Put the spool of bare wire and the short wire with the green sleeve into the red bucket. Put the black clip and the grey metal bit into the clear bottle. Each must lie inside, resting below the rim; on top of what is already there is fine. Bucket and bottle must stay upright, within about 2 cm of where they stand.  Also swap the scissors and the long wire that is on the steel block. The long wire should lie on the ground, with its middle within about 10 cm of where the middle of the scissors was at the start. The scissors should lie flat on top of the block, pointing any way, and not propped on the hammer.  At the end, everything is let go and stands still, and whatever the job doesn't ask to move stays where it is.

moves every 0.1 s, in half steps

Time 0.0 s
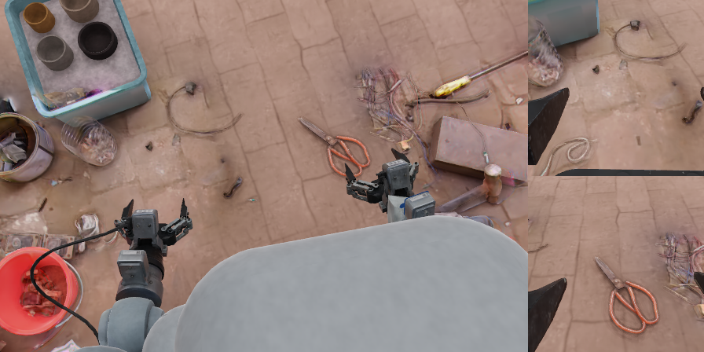C578 R550743314476552582596497529102e598665174 L441742292497560580600508498102e446665146

L522520504496514499489
L543540507492528501489
L549548510489534502480
L551548511489536502486
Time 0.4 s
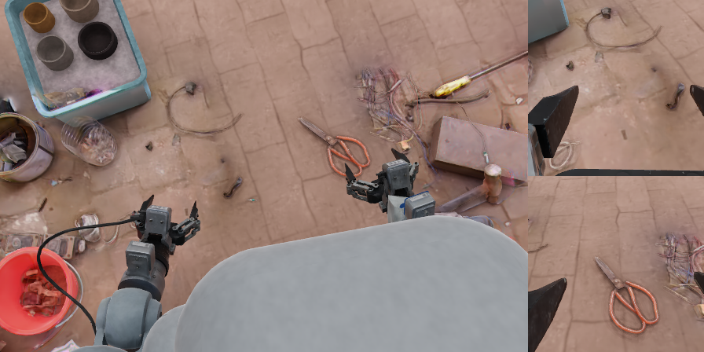C578 R550743314476552582596497529102e598665174 L449749293512565575597507478085e437668151

L549546510489538502480
L547546510489538502487
L543544509491538505480
L541544509491538507486
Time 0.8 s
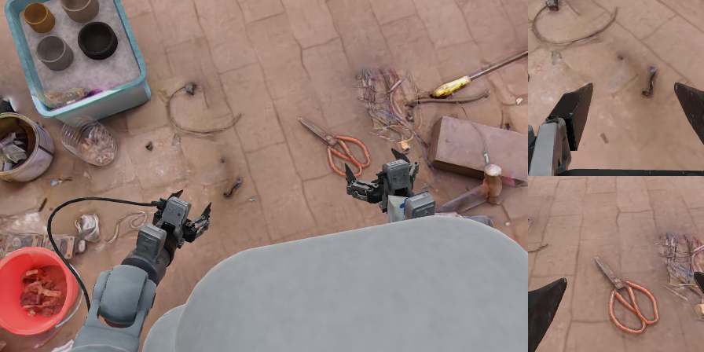C578 R550743314476552582596497529102e598665174 L460758295531570564587506452064e424673162

L541542509489538506480
L543540511491538507486
L541540511493538507481
L541542509491536507487
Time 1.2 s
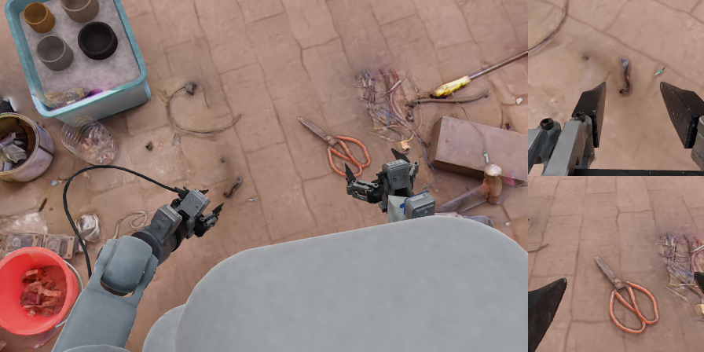C578 R550743314476552582596497529102e598665174 L470766297543576549571505429042e414678176

L539544511492536509481
L541542511492538509486
L543544509492538509491
L540544513494538511500
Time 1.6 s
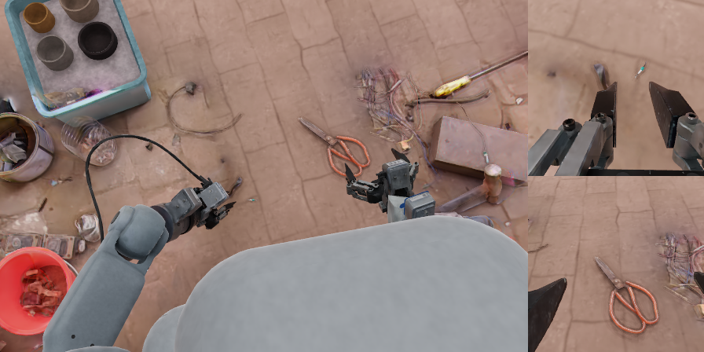C578 R550743314476552582596497529102e598665174 L478774298549580534552505415027e410683191

L541544511494534509500
L537538510497528508500
L527532509497522506500
L515518505500514502500
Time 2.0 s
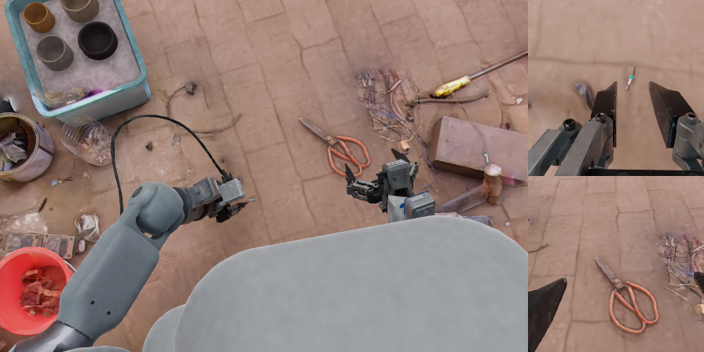C578 R550743314476552582596497529102e598665174 L486782300551584520531504405026e411687205

L509518506500510502500
L508522501499510504500
L510520504499510504500
L508516503500510502500
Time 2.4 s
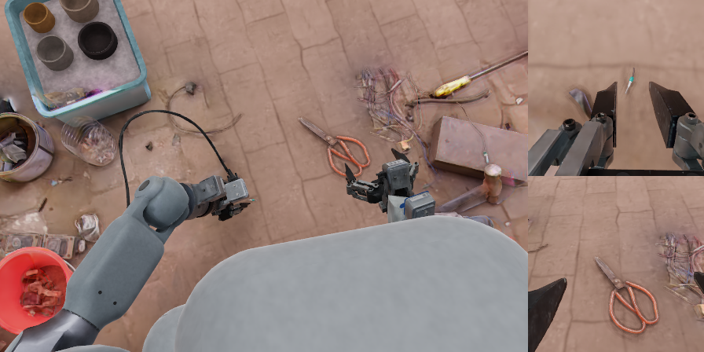C578 R550743314476552582596497529102e598665174 L488786300550585516525504403026e412689210

L508514503500508502500
L506514503500506502500
L508514503500508502500
L506512503500508502500
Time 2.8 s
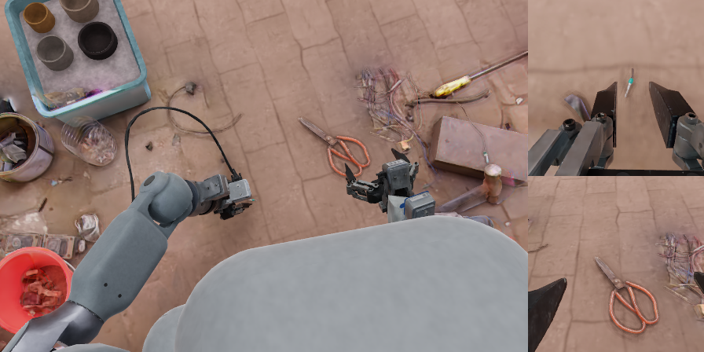C578 R550743314476552582596497529102e598665174 L489789300550586513520504402026e413689213

L503506505
hold
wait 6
L504504499
L506510499
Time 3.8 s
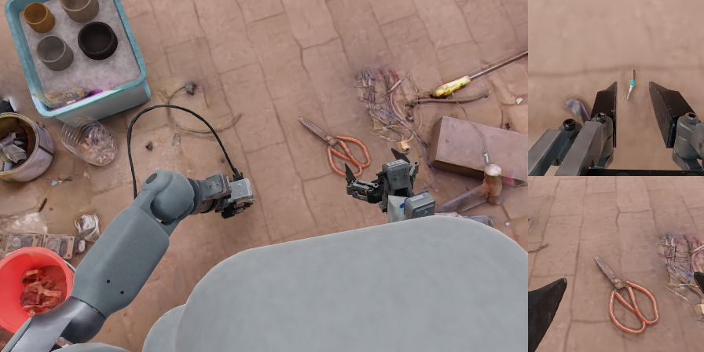C578 R550743314476552582596497529102e598665174 L489789300550586513518504402026e413690214

L508512499
L506514501
L504514501
L502514500
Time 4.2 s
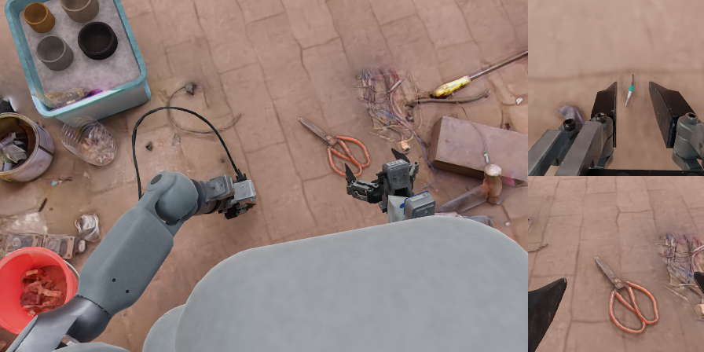C578 R550743314476552582596497529102e598665174 L491792300550586513518504402026e415691215

L498514500
L500512502
L498510502
L500508500
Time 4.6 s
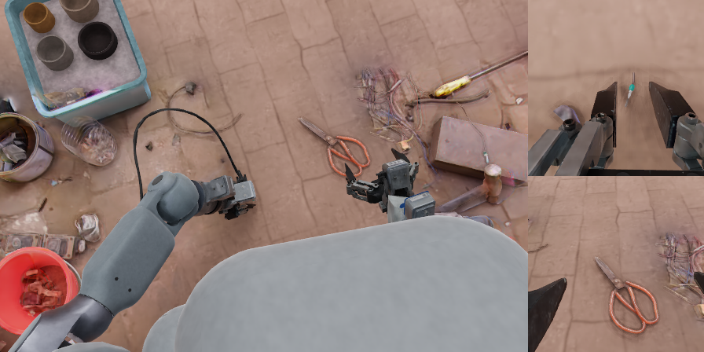C578 R550743314476552582596497529102e598665174 L491795300550586513518504402026e416691215

L498508500
L500508500
L500508502
L500508502
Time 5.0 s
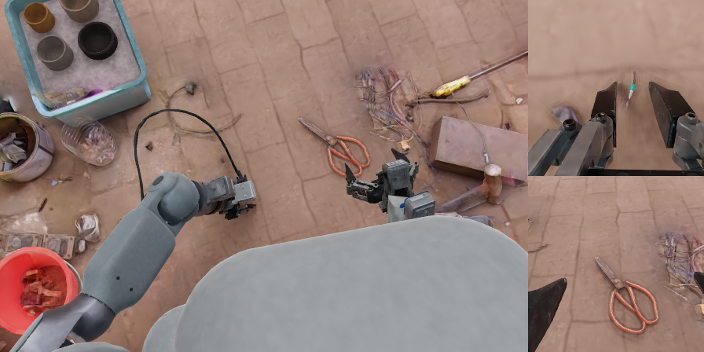C578 R550743314476552582596497529102e598665174 L491796301550586513518504402026e417692216

L498510500
L500500500
L500500500500500500500
hold
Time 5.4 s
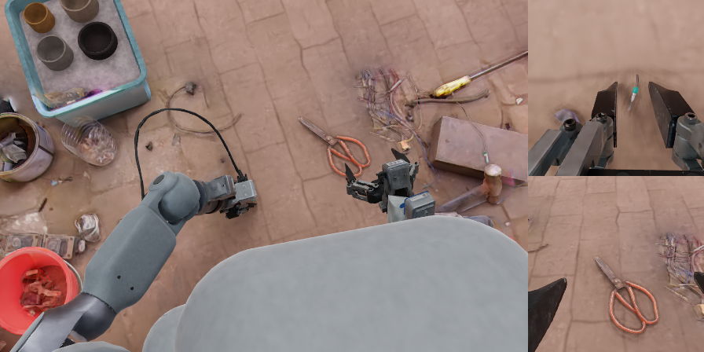C578 R550743314476552582596497529102e598665174 L492796301550586513518504402026e417692216

hold
L498502500500500500474
L498502500500500500474
L498502500500500500483
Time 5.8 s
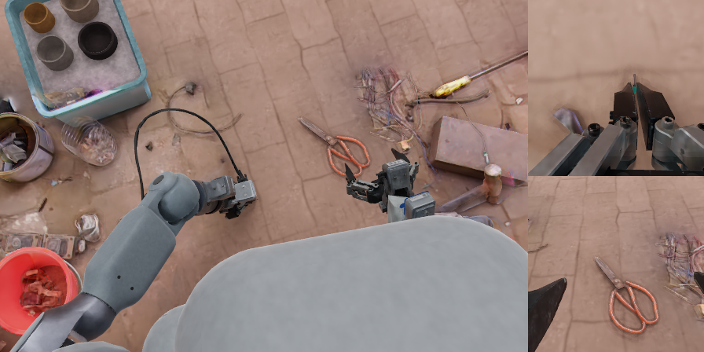C578 R550743314476552582596497529102e598665174 L492796301550585513518504402005e417692216

L500500500500500500495
L500498500500500500495
L500494500500500500495
L500472500
L498454500
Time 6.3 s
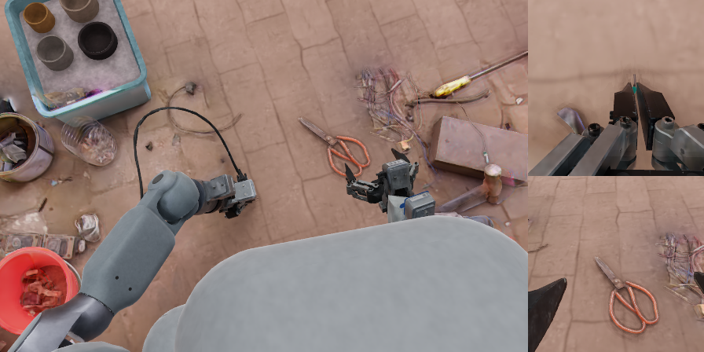C578 R550743314476552582596497529102e598665174 L491793301550586513518504402005e416691215

L502434500
L502426498
L504452501
L504482501
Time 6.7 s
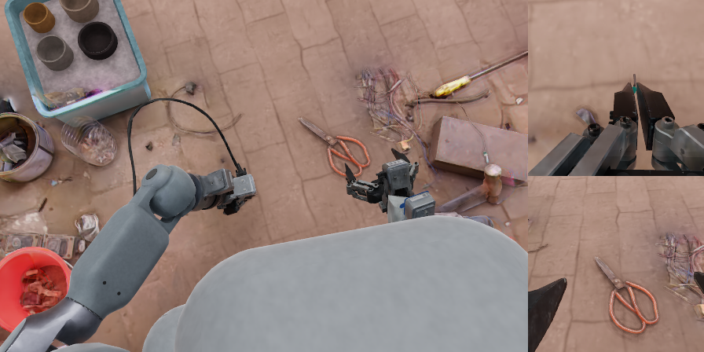C578 R550743314476552582596497529102e598665174 L492782302550585513518505402005e412689214

hold
hold
hold
hold
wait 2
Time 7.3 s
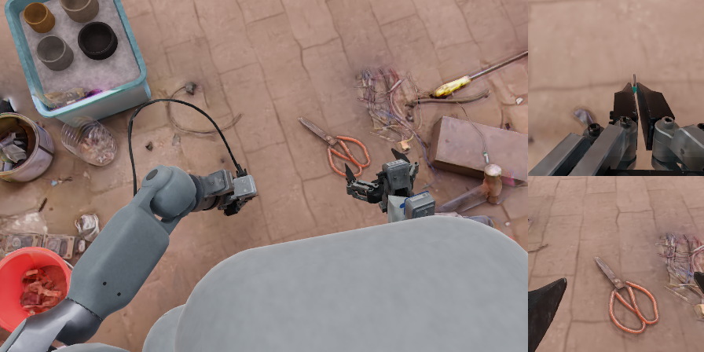C578 R550743314476552582596497529102e598665174 L492782301550585513518505402005e411689213

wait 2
L475486490500492502495
L453472480500486502495
L441464474500484502495
L447460475502482502495
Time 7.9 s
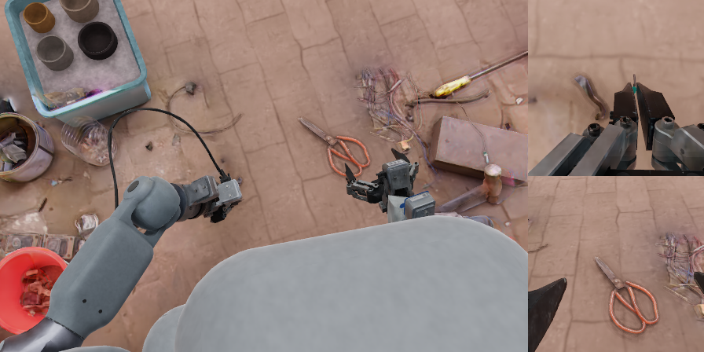C578 R550743314476552582596497529102e598665174 L482777297547586517527504404005e407684205

L447460475502482502495
L450462473500482502495
L445462477500480502495
L447462475502480502495
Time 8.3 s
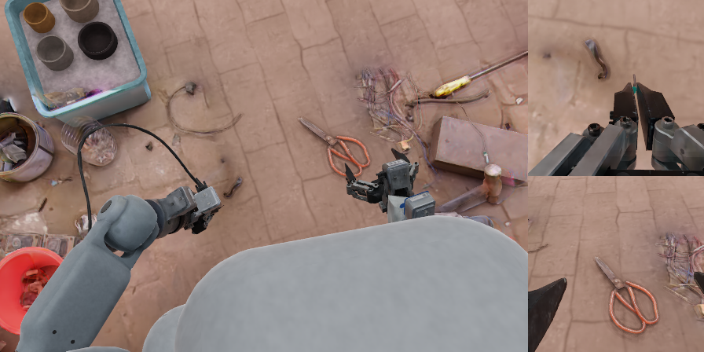C578 R550743314476552582596497529102e598665174 L470770292543587524541505409005e401677193

L445464475502480502495
L446462473500480502495
L441464474500478502495e498464439
L443464474500478502495e502464440
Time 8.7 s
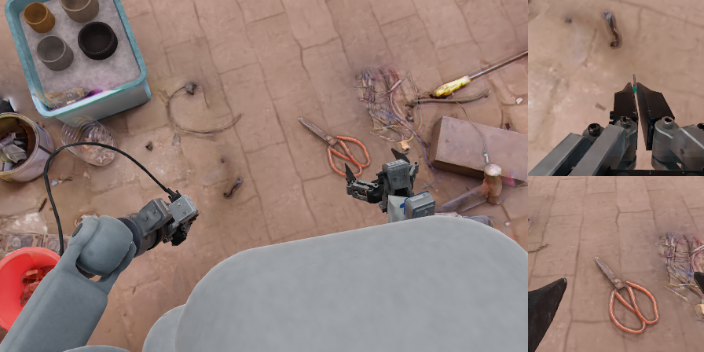C578 R550743314476552582596497529102e598665174 L458763286538588529554505416005e399669182

L444468472498478502495
L440472474499478504495
L438480471499478504495
L437484467497478504495
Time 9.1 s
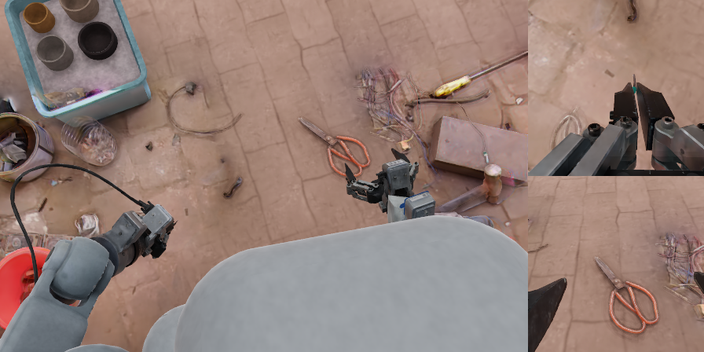C578 R550743314476552582596497529102e598665174 L446758280531589534567505426005e400661171

L432490468497476504495
L432496470499476504495
L434500469498476502495
L434500469498476502495
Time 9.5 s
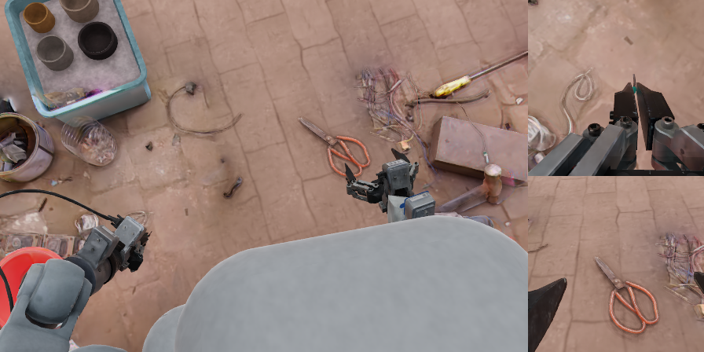C578 R550743314476552582596497529102e598665174 L432756274523590537578505438005e404655161

L432502470497474504495
L432502468498474502495
L432502468498476502495e517474470
L428502468497476504495e513472474
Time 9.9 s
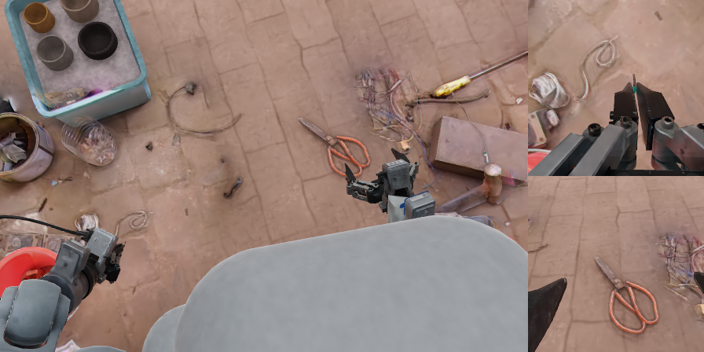C578 R550743314476552582596497529102e598665174 L419756268516591539588505453005e409651154

L431502466497476504495
L430502468498476502495
L431504466498476502495
L430502468497476504495
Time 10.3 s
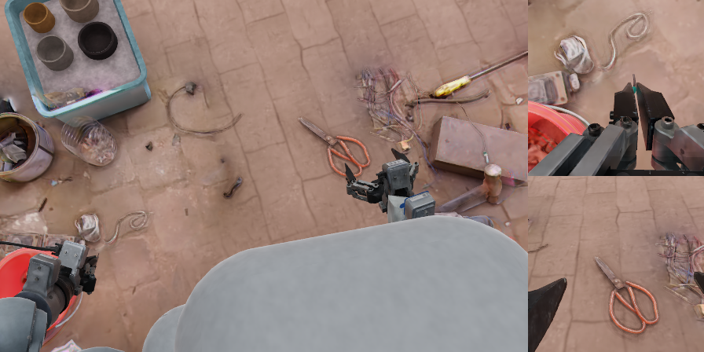C578 R550743314476552582596497529102e598665174 L405756261508592539594506468005e413648150

L431502466496476501495e506482487
L430502468496476501495e500480490
L427504465495476503495
L431502464498476502495
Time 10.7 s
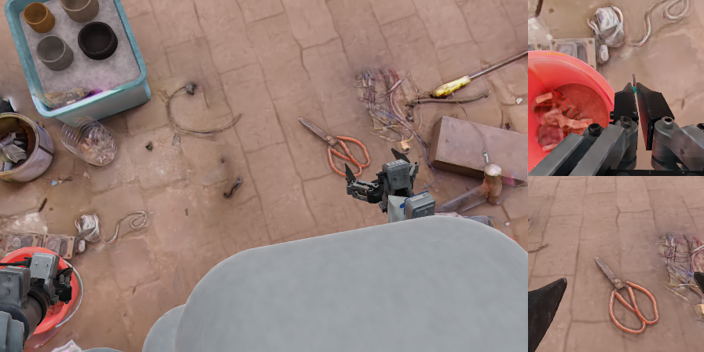C578 R550743314476552582596497529102e598665174 L393756256502592538598506482005e415646148

L429502464498478502495e501484492
L429502466498478502495e490480496
L429502466496480501495
L431504466496480501495
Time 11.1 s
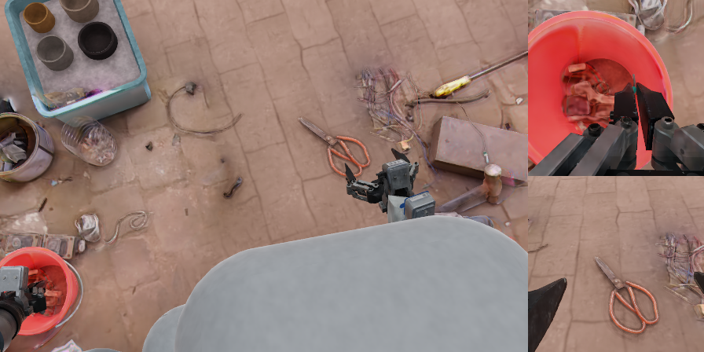C578 R550743314476552582596497529102e598665174 L378757248495593536600506498005e415644147

L430514468498480502495
L436524471498478502495e485494508
L451546478498480502495e477502516
L467562480496484501495
